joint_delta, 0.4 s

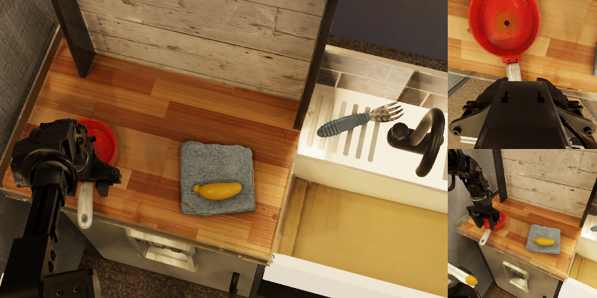R joints 26 -1 42 3 50 12, 212 103 211, -1 -1 -100, 21 -98 1, 33. Camera 16 -135 999, 34 9 -93, 26 -96 0

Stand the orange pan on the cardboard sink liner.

R529520503507474451501
